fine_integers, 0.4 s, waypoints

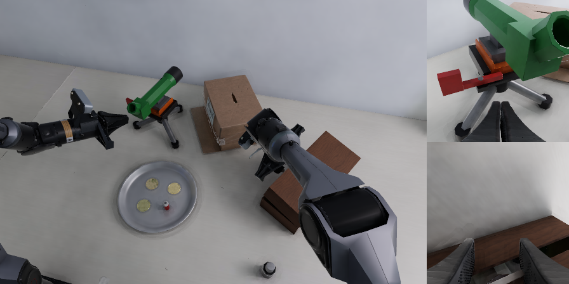R 451 -146 55, 30 -35 -89, 77 -47 44, 38. L 436 299 111, 73 -60 -33, -63 -77 0, 0. Camera 1 -67 688, 58 15 -80, 25 -97 0
45139,-14568,5503,23534,12704,1419,3760,43610,29945,11054,21492,-7653,15290,0

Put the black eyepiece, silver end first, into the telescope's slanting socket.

45126,-14306,4950,23637,12988,859,3810,43605,29915,11054,21487,-7658,15286,0
